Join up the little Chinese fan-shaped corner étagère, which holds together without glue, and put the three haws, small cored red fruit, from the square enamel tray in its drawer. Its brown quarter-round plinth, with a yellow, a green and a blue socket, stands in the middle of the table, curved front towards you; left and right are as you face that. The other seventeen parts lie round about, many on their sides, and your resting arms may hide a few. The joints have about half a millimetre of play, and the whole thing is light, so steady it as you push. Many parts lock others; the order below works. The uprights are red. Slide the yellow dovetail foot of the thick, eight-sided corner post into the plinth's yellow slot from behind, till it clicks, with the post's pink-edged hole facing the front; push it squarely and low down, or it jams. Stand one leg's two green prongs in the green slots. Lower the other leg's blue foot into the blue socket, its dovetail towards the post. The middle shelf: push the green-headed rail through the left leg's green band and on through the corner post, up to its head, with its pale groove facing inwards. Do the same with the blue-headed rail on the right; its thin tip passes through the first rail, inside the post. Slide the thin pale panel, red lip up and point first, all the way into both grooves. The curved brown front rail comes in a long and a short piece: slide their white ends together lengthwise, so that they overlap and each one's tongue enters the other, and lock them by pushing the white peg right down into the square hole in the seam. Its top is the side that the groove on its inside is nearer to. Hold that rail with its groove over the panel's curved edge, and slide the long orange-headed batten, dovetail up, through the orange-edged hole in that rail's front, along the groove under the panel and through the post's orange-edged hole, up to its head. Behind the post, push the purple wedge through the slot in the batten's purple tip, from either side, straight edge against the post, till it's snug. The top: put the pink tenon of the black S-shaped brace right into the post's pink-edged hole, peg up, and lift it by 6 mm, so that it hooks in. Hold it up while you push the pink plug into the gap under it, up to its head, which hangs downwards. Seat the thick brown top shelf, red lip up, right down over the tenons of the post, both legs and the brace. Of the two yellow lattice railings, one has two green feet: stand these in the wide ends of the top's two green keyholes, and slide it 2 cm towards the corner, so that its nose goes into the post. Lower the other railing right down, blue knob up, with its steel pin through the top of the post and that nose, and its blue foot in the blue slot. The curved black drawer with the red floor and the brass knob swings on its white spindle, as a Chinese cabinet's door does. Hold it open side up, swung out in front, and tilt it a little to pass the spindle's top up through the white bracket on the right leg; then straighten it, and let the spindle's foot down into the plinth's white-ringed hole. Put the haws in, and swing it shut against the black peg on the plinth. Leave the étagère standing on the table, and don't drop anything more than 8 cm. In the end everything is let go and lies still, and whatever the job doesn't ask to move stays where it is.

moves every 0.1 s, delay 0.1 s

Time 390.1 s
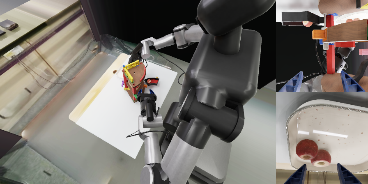C559 R474719442449585513477501403043e571628425 L515686365498540592400499498054e521635238

R496507501
R497507501
R498505501
R498505501
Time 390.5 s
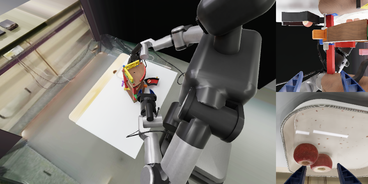C559 R473722443449585513477501403043e568628422 L515686365498540592400499498054e521635238

R497506501
R497506501
R499504501500501500494
R500501500500501500494
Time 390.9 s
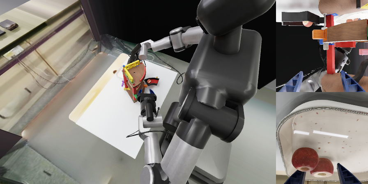C559 R472724443449585513477501403042e566629420 L515686365498540592400499498054e521635238

R500500500500500500488
R500500499500500500488
R501501500500500500488
R501501500500500500488
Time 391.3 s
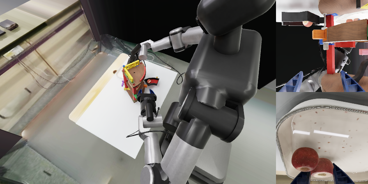C559 R471724443449585513476501403027e565629419 L515686365498540592400499498054e521635238

R501501500500500500488
R501501500500500500488
R501500500500500499494
R501500500500500499494
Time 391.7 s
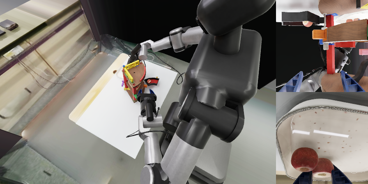C559 R472724443449585513476500403024e565629419 L515686365498540592400499498054e521635238

R500500500500500500494
R500501500500500500504
hold
hold
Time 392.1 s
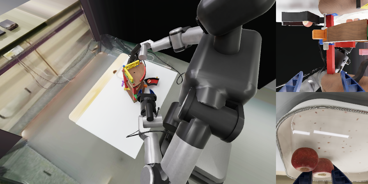C559 R472724443449585513476501403024e565629419 L515686365498540592400499498054e521635238

hold
hold
R500487500
R500475500
R507473507
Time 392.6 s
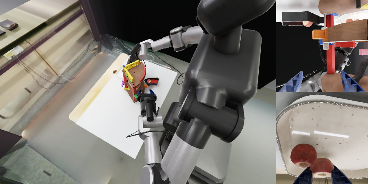C559 R471721443449585513476500403024e567628422 L515686365498540592400499498054e521635238

R515478513
R526482511
R531482504
R532486499
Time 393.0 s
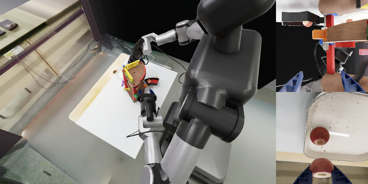C559 R478712446449585513476500403024e577624431 L515686365498540592400499498054e521635238

R532488497
R534489493
R533490491
R533492489
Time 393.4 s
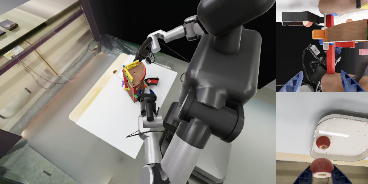C559 R491707444449585513476500403024e591621438 L515686365498540592400499498054e521635238

R534492488
R533494487
R532494486
R533495484
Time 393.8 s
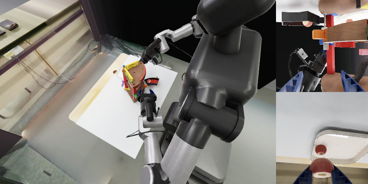C559 R503703439449585513476500403024e603618441 L515686365498540592400499498054e521635238

R533496485
R532496484e531502495
R532496482e533505492
R531498481
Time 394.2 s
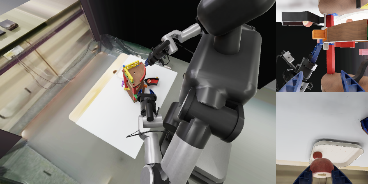C559 R516701433449585513476501403024e614617441 L515686365498540592400499498054e521635238

R531499480
R532499480
R530499479e531507484
R529501478e532513479
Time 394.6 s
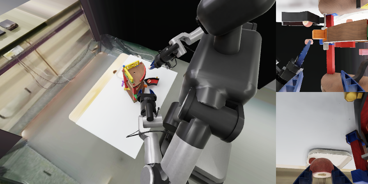C559 R527701425449585513477501403024e624617437 L515686365498540592400499498054e521635238

R528502475
R527503474
R523505472
R521508468e524520468
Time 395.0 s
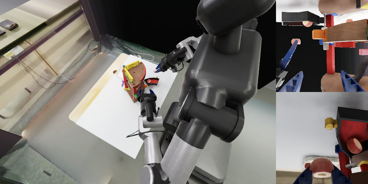C559 R537701417448585514476502403024e635621430 L515686365498540592400499498054e521635238

R518509468e524521464
R508511473
R499512478
R497510483
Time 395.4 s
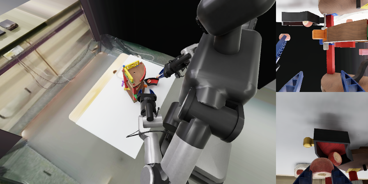C559 R542705405449585513476501403024e641629419 L515686365498540592400499498054e521635238

R495509493
R494511499e498510490
R494511501e498509490
R496509502
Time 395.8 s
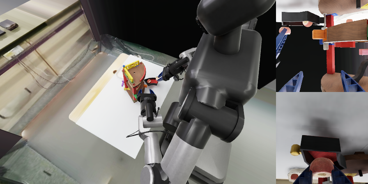C559 R540709402449585513477501403024e639634415 L515686365498540592400499498054e521635238

R497507502
R497503501
R497503500
R497505500
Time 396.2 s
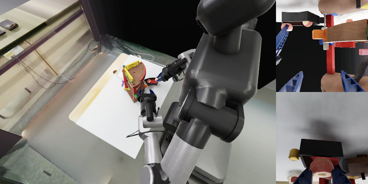C559 R539711403449585513476501403024e638635414 L515686365498540592400499498054e521635238

R497506501
R497506501
R498503500
hold
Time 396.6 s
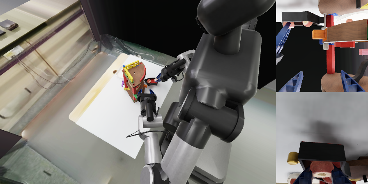C559 R538714404449585513476501403024e637636413 L515686365498540592400499498054e521635238

hold
hold
R501500499500500500514
R500500499500500500513
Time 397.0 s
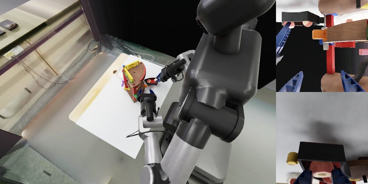C559 R538714403449585513476501403026e637636413 L515686365498540592400499498054e521635238

R500500499500500500508
hold
hold
hold
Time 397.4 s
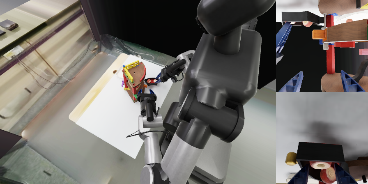C559 R537714403449585513476500403036e637636414 L515686365498540592400499498054e521635238

R508487499
R515474497
R516474508501498499500
R514481519502495498500
R503485531504494498500
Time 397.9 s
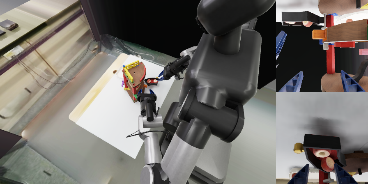C559 R543706404450586512478501402036e641630417 L515686365498540592400499498054e521635238

R493487534504493498500
R487487535504494499500
R482491534504495499500
R477495532504495498500
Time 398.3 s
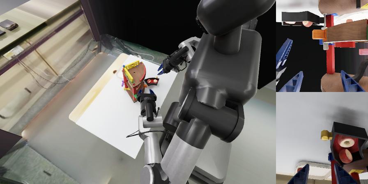C559 R541702415452587511487505401036e637621429 L515686365498540592400499498054e521635238

R475495531503495499500
R473496529503496499500
R472499528503496499500
R472500525503496499500
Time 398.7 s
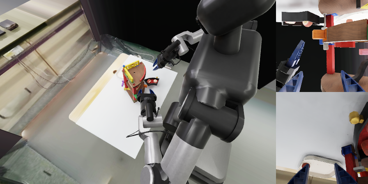C559 R531701426453588510494508401036e628618436 L515686365498540592400499498054e521635238

R471501524503497499500
R469502522502497499500
R469502521502497499500
R468503520502496499500
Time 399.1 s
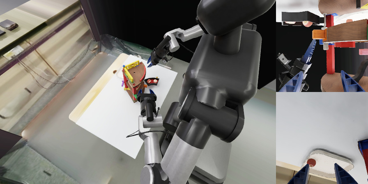C559 R520702435455589511500512401036e617619439 L515686365498540592400499498054e521635238

R467505518502496499500
R467504518502497499500
R467506515502497499500
R465507514502496499500
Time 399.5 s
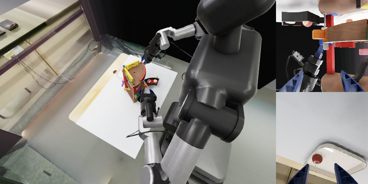C559 R507704442456589510507515401036e604621439 L515686365498540592400499498054e521635238

R467508511501496499500
R467509508502497499500
R471511504502497499500
R475510500501497499500
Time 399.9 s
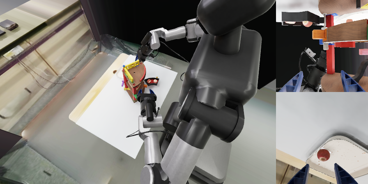C559 R495708446458590510513517402036e591624436 L515686365498540592400499498054e521635238

R480507502501498499500
R486504502
R490504499501499500500
R492505497501498499500
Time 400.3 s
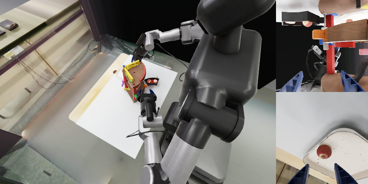C559 R488711446458590510516518403036e582625433 L515686365498540592400499498054e521635238

R492505496
R493504498501499500500
R494504498
R494503498500499500500
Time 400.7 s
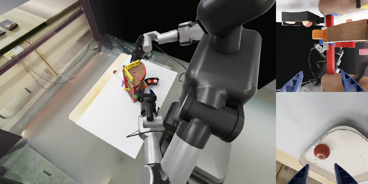C559 R485713444459591510519519404036e579626431 L515686365498540592400499498054e521635238

R494503498500499500500
R495503499
R497501499
hold
